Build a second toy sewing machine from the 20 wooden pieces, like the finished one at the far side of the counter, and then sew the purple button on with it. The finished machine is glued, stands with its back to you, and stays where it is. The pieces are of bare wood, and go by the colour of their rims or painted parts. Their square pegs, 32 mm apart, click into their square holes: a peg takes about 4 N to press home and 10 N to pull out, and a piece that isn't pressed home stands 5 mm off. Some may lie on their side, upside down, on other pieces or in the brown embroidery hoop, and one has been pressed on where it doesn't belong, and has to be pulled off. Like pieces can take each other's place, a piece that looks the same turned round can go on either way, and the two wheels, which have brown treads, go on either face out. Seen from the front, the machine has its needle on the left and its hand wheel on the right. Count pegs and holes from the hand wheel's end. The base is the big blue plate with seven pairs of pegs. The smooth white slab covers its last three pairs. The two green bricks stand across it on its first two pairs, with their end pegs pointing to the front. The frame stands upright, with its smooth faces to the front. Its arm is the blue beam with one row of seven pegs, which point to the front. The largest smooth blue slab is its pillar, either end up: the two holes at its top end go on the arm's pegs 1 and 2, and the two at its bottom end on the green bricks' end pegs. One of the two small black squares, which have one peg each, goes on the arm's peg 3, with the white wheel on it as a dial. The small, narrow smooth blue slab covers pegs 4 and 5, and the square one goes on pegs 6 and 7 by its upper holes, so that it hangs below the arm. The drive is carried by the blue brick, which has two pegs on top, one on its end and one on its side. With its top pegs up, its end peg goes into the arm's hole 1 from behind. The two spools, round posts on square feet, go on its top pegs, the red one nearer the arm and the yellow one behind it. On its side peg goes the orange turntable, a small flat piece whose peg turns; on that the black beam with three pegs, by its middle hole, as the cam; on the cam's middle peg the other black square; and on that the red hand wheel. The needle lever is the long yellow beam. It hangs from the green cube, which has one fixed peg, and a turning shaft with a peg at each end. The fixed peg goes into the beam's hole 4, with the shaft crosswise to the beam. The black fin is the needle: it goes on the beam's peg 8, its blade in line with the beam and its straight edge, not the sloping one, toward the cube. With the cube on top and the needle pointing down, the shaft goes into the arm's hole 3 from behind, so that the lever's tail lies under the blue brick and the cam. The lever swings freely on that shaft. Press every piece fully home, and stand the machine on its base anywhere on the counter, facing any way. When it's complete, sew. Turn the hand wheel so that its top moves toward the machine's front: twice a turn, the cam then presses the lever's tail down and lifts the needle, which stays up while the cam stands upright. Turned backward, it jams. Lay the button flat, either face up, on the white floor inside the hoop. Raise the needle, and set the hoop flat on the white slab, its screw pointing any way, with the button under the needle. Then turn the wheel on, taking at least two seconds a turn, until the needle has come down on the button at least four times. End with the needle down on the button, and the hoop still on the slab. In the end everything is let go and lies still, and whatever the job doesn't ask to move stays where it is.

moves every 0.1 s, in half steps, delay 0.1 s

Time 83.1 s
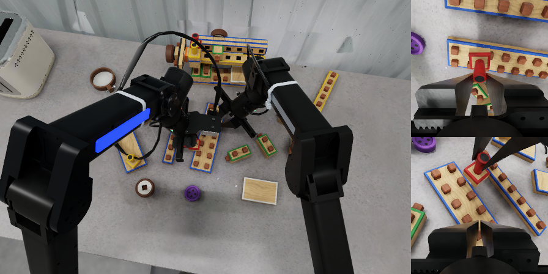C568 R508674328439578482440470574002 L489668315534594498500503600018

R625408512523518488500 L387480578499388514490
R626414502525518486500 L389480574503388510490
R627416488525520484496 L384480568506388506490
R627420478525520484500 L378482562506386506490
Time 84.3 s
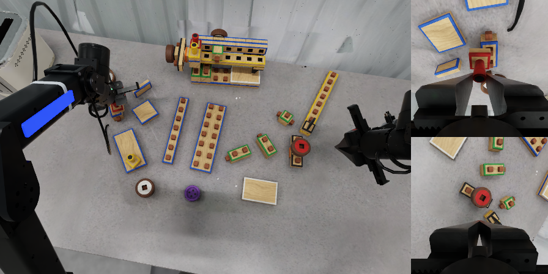C568 R577645298480593531464464586000 L433665343490592538405503469018

R556496412516520475500 L484514505502492504490
R543500427515518479500 L486502503502496504490
R527498454513512483500 L486494505502496504490
R518494471511508487500 L486494503502496504490
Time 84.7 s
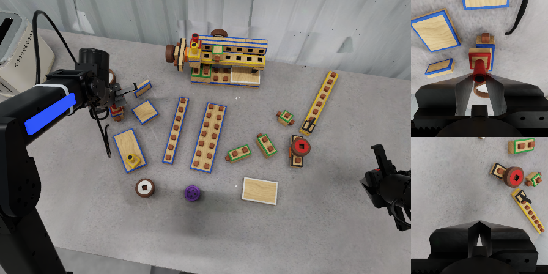C568 R586647280498593537471464589000 L432668343489592538407503465018

R510488493509502491500 L486492503502496506490
R504486504508500495500 L486494503502498506490
R501484510508498497500 L486494503
R499484508508498497500 L490494503
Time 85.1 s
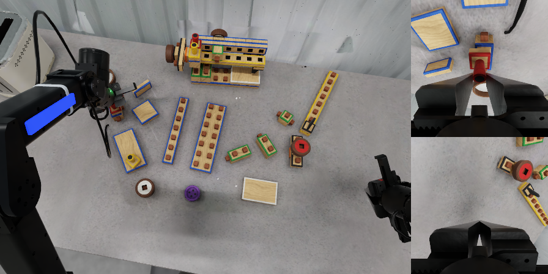C568 R588648277503593538472464589000 L431668343487591538407502464018

R499484508508498499500 L494496500
R499486508508498499500 L498496500
R499490508506498500500
R498492506
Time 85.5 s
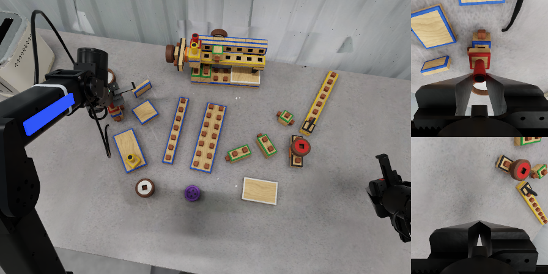C568 R588647277504592540472463589000 L430667343486591539407502463018

R498496502
hold
hold
hold
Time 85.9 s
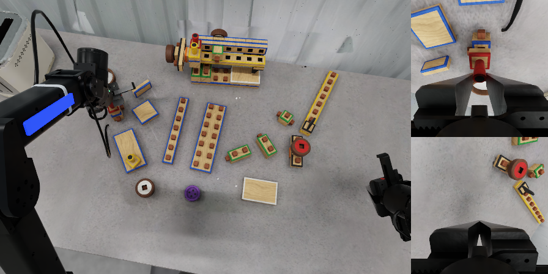C568 R588646278504591541472462588000 L430667343486591539407501463018

hold
L496502500496498500490
L494506502492498503490
L494508500492498503490
L496514494494498500490
L496512494
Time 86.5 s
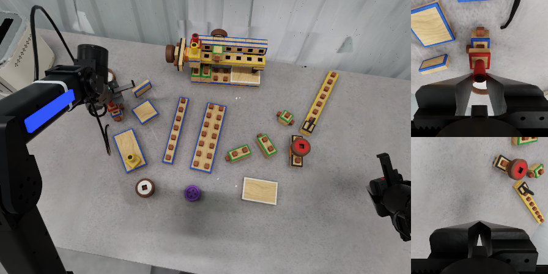C568 R588646278504591541472462588000 L429667344485592537407500463018

L496510498
L498510498
L500510498
L500510498
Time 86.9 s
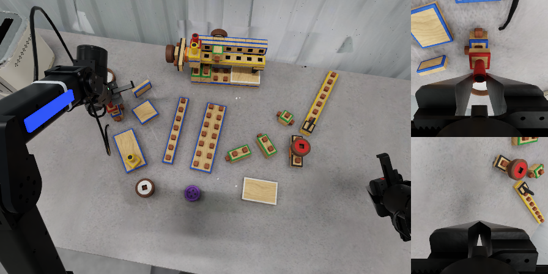C568 R588646278504591541472462588000 L429667344485592537407500463018

L502510498
L500510498
L500508498
L502504500
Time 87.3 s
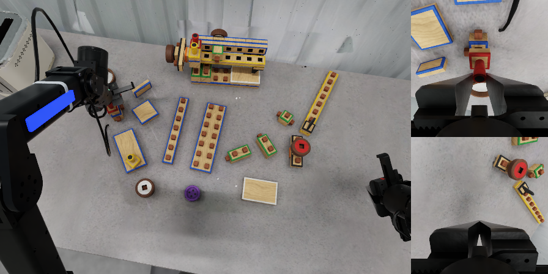C568 R588646278504591541472462588000 L429668344485592536407499462018

L502504500
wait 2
L502504500
L502504500
L502506500
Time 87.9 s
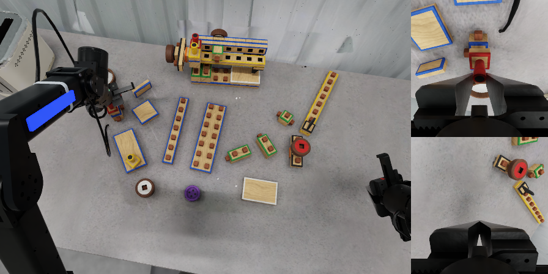C568 R588646278504591541472462588000 L429669344485592536407500462018

L500508498
L500508498
L502508496
L502508496
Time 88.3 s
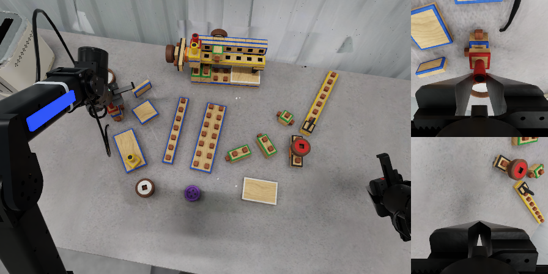C568 R588646278504591541472462588000 L429669344485592537407500462018

L502508496
L502508496
L500508496
L500508496
L500508496
L502496496
L504482496
L504476496
L504472500
L504478502
L504488500
